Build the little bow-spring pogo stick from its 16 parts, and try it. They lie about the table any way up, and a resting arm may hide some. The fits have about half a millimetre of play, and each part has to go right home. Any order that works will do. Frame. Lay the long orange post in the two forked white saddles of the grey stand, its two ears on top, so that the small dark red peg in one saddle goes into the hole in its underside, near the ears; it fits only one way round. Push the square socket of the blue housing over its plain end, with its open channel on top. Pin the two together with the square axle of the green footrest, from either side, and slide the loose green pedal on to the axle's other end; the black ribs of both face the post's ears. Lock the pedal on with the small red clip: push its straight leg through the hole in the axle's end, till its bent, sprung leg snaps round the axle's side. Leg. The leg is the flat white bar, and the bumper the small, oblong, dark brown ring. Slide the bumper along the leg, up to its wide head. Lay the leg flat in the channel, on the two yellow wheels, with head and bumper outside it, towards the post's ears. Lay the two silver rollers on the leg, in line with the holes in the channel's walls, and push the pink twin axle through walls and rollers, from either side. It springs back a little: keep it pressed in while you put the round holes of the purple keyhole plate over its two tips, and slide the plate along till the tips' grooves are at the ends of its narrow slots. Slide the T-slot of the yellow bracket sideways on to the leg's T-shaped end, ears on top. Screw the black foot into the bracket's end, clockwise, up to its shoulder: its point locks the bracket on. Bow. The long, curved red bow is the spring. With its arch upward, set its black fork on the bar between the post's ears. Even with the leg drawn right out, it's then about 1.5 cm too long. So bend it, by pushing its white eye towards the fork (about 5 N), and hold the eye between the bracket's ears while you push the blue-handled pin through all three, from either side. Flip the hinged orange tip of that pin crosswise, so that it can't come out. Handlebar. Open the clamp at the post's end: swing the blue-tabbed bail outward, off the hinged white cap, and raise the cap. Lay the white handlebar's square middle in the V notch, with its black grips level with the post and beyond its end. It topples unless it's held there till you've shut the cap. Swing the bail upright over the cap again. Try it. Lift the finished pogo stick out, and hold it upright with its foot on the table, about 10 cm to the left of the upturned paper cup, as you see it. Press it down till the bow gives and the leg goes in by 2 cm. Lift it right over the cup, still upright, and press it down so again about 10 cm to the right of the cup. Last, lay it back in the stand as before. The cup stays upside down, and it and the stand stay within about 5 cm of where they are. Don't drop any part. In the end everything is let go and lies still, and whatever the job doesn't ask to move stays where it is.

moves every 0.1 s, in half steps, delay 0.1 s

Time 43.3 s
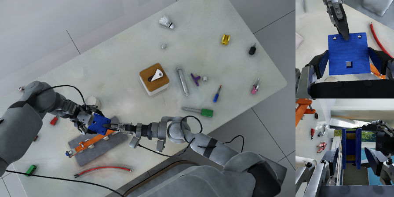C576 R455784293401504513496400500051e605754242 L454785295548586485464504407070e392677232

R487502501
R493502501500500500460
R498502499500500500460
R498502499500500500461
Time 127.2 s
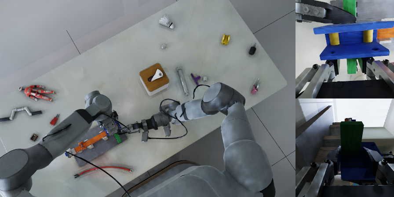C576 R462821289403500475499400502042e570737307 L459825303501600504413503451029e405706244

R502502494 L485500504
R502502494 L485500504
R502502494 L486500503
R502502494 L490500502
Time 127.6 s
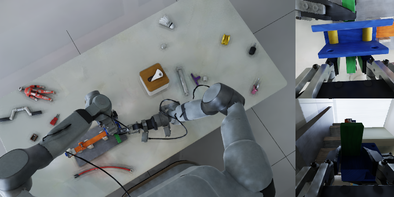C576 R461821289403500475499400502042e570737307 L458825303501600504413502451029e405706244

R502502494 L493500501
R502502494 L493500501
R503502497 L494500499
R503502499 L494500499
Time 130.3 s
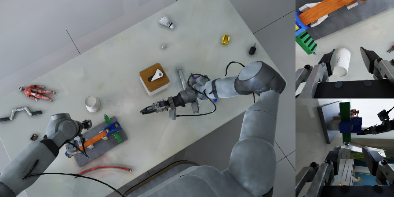C576 R495811314406521475479402496042e596711317 L429814299507595531402511487046e387692213

R536470548503500488500 L446506488513518499500
R532468551505498489500 L445508487513516499500
R534468552505498489500 L445508491515516500500e492478468
R535468556504500491500 L444510489513516499500e494480473
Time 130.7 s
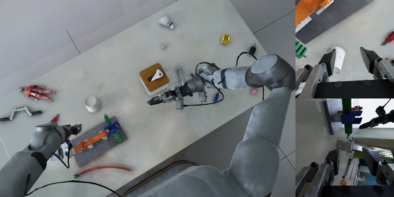C576 R503805324408531474470405494042e602701318 L418815297512590541401512502046e385689204

R534468552505500489500 L442512488513518499500
R535470554506500487500 L439512491513518499500
R533466554505500489500 L442514488513516501500
R533468554505498489500 L441512490513516501500
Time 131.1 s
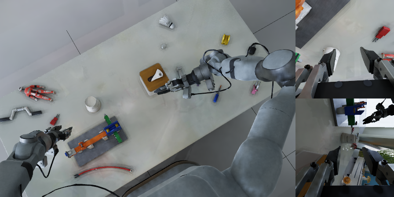C576 R511800334412540475461408492042e606693318 L407817296519586548402511518046e384687199

R536468557505498489500 L442516488513516499500
R534470558505500489500 L441516490513516499500
R517482536503502493500 L436522487515518500500
R503492514e486480512 L429522489517522501500
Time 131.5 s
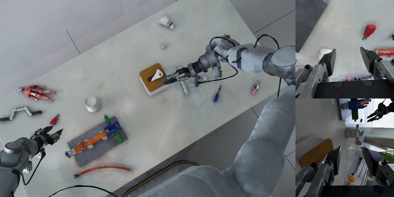C576 R518795344415547476454412489042e608688318 L396819295527579555406509533046e384689198

R496496498e481482514 L443522486510514502500
L447522492510512502500
R496496500 L458520497513518499500
R495496502 L450522496511514500500
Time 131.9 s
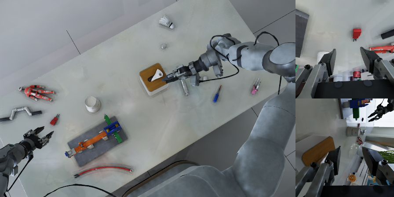C576 R518795344415547475454412490042e606685319 L386823293535573559411506546046e385693200

R493496501 L464516498506508501500
R495498502e482488512 L482518507506506502500
R497498503e479486513 L492520514504506500500
L496522514503504499500
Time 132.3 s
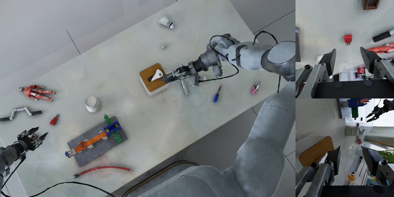C576 R517795344415547475454412490042e605685320 L381826294538571560414503551046e387699204

L493518510504504500500
L499514508
R497496503e485490509 L497514507502502501500
Re480488511 L500512511504504500500
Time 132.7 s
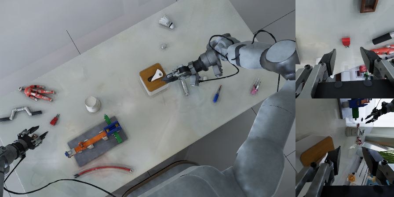C576 R517795344415546476455411490042e603683321 L379829295539570560415502553046e388703208

L500514511
L498512506
L501504503
L504500502
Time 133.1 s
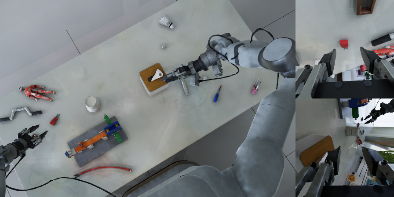C576 R517795344415547476454412489042e602682322 L378831296540569561416501554046e390706210

L506500502e502510494
L506500502e502510494
L505500504
L506502502
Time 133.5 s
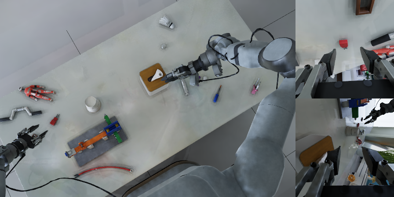C576 R517795344415547475454412489042e602682322 L378831296540569561416501554046e390707209

L506502502
L507500503
L507500503
L506500502
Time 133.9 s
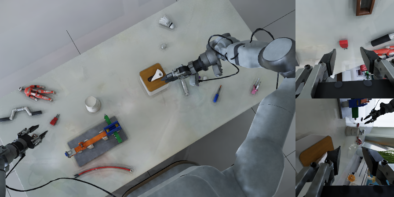C576 R517795344415547475454412489042e602682322 L378831296540569561416501554046e390707209

L506500502
L506500502
L506500502
L504500502
L504500502
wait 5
L516516513492498503500
L525528522486494507500
L536522528489496506500
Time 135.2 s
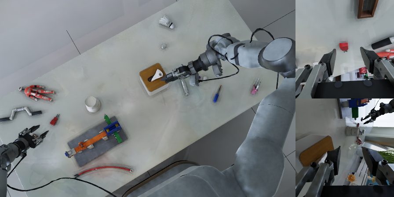C576 R517795344415547475454412489042e602682322 L380834298536573558414501551046e390707211

L528518521492498503500
L517518516
L512516514
L503516508497498501500
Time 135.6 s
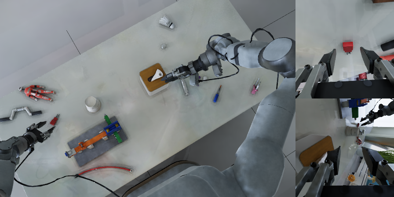C576 R517795344415547475454412489042e602682322 L385838302535575556414502551046e391707214

L501512507
L502510510
L502512510
L502512510
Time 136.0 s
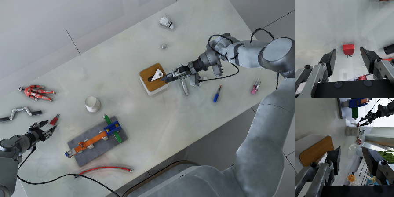C576 R517795344415547475454412489042e602682322 L385840303534576555413503550046e392709216

L503508508
L501504503502500501460
L499502502502500501460
L498500499500500500466
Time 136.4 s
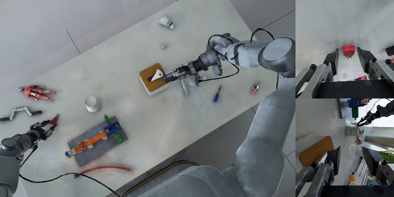C576 R517795344415547475454412489042e602682322 L386841304534576556413502550022e393710217

L498500499499500502480
L497500501499500502480
L498500499500500500480
hold
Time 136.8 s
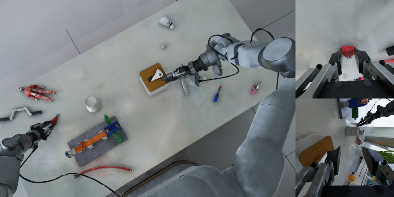C576 R517795344415547475454412489042e602682322 L386841304534576556413502550022e393710217

hold
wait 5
L504466500497494497490
L508430501494488493490
L516430509496478489490
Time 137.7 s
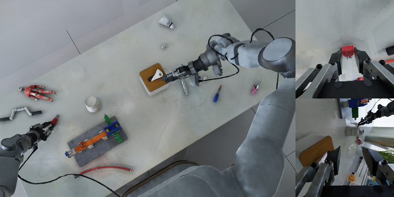C576 R517795344415547475454412489042e602682322 L386835303532577555411505545022e391706214

L529454513493470486490
L539472506492468483490
L533468510495468482490
L530472506493468482490
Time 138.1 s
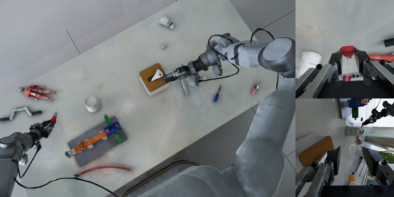C576 R517795344415547475454412489042e602682322 L391829304527577558404517522022e387699207

L529474508494468484490
L528474510494468484490
L530476506495470482490
L530478506496468483490
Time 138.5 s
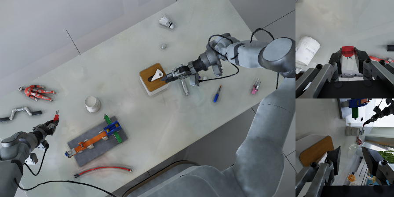C576 R517795344415547475454412489042e602682322 L396824306522577560405530497022e386698202

L529482504494468484490
L532482503495468482490
L530480506496468483490
L528482501496468483490
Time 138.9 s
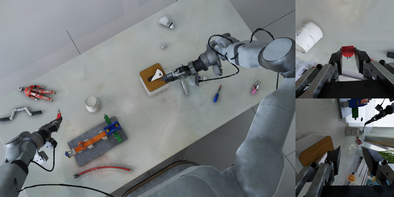C576 R517795344415547475454412489042e602682322 L401821307516578561413540471022e386698198

L531480505496468483490
L529482504496468483490
L530482506497470481490e502512479
L527484503499468482490e503514477
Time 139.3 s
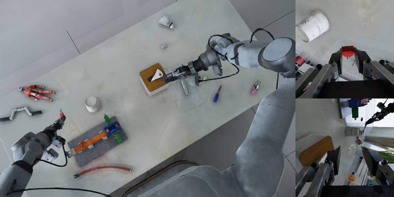C576 R517795344415547475454412489042e602682322 L406818308511578561428549450022e386699195

L526482505499466482490
L530484502497468481490
L528480506498468484490
L527482503500468485490
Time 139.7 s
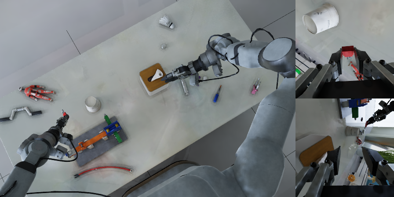C576 R517795344415547475454412489042e602682322 L410815309504578562450555433022e386701192

L531484505501470483490
L528486501500468480490
L527484503502468481490
L527484503501468483490
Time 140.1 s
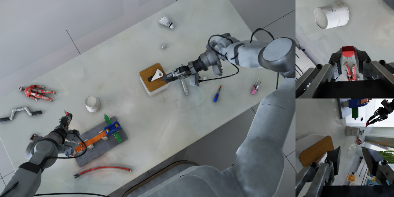C576 R517795344415547475454412489042e602682322 L414812310499578563476561424022e387703191

L527484503501468483490
L530482506502468481490
L534484506503470482490
L532484507503470482490e511528490
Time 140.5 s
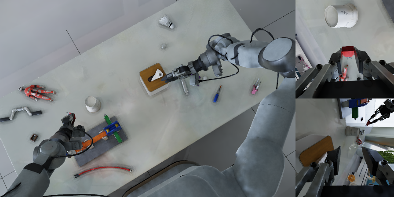C576 R517795344415547475454412489042e602682322 L418809311493578562504563422022e388706189

L533486504504468480490e513532490
L531484505506468481490
L533484505503470482490
L532484507503468482490
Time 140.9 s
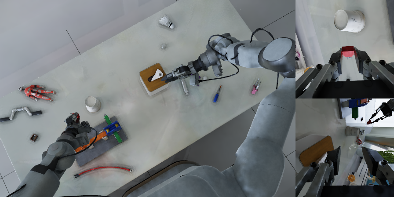C576 R517795344415547475454412489042e602682322 L422807311488578561531562427022e390711188

L531482509506468481490
L533486505506470481490
L530486506508468482490
L530486506508468482490
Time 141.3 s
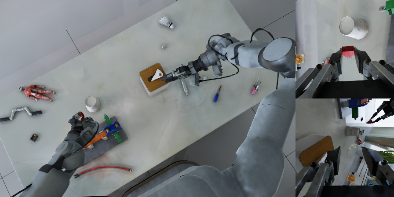C576 R517795344415547475454412489042e602682322 L428805312485577562557558441022e392714191

L521484502506468487490e477442577
L524484504506470487490e496484544
L531486505507472483490
L531488505508472482490
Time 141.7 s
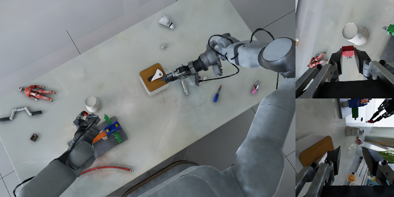C576 R517795344415547475454412489042e602682322 L431803312478577560575552460022e390709201

L531488505511470481490
L532486507511468481490e513524516
L533488505509468480490e511516524
L529486508512472483490
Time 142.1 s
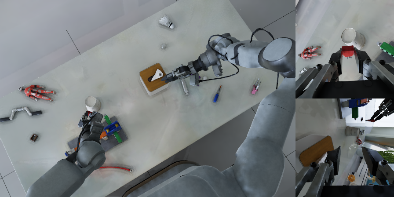C576 R517795344415547475454412489043e602682322 L435801312474576559589543483022e393717202

L528488506512470481490
L532492503511470481490
L531488505511470481490e517526521
L529490504513470480490e517524521
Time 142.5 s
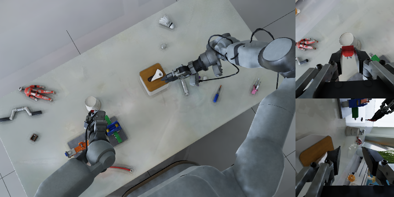C576 R517795344415547475454412489043e602682322 L440800311471576559595531508022e397723204

L527490507514470482490
L530496502512470481490
L529494504512470481490
L524498504512468481490
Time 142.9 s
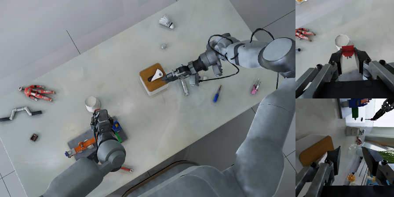C576 R517795344415547475454412489043e602682322 L444798312467574559593517532022e402730206

L526500505513470480490
L518510503510480487490e535542489
L508516501505488493490e528532486
L504520500502492494490
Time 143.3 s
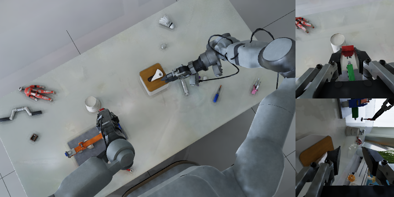C576 R517795344415547475454412489043e602682322 L448800312465573558588505546022e408737206

L503512503503494497490
L503512503503494497490
L504512502503494497490
L504512502503494497490e518518488
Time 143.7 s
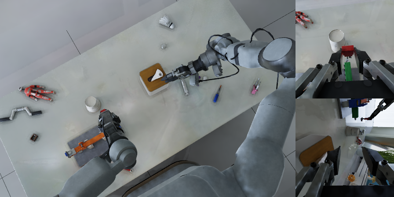C576 R517795344415547475454412489043e602682322 L449803312464573558586503550022e411740205

L503506503e515516485
hold
L498498504
hold
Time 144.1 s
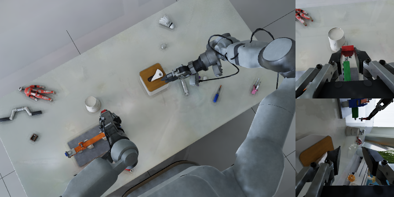C576 R517795344415547475454412489043e602682322 L449805311464573558586502552022e413742204

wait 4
L498506499
L497512497
L496516494
L495518491
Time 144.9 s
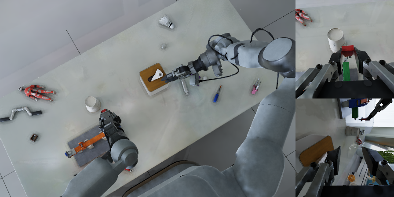C576 R517795344415547475454412489043e602682322 L449806312464572559586501552022e413743203

L494518493
L496516494e509510484
L498514495e512512483
L500514496
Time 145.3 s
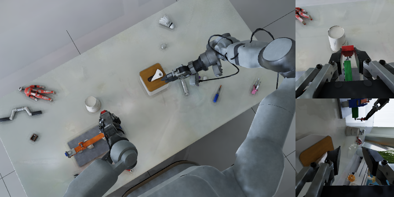C576 R517795344415547475454412489043e602682322 L448809311464572559586501552022e414744202

L500512500
L500512500
L500508500
L498504499
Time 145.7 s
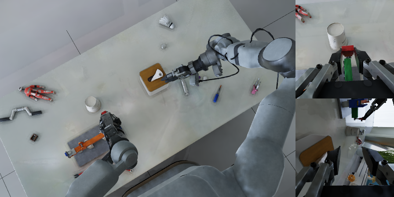C576 R517795344415547475454412489043e602682322 L449811311464573559586501552022e415744201

hold
hold
L498506499
L498512499
L498514499
